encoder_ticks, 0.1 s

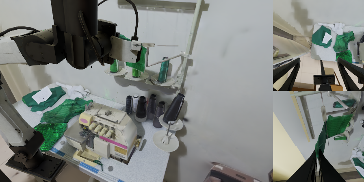R joints -80 78 88 -17 -79 90, 219 -487 568, 100 -1 -3, -2 12 -99, 8. L joints 12 76 99 -84 5 12, 273 261 416, 49 1 -87, -1 -100 -2, 98. Camera -202 -670 678, 80 21 -56, 28 -96 4
1142,2940,3052,1858,1149,3072,8,2182,2914,3173,1094,2106,2179,98

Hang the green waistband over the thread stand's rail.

1109,2912,2938,1895,1072,2941,0,2182,2914,3173,1094,2106,2179,98
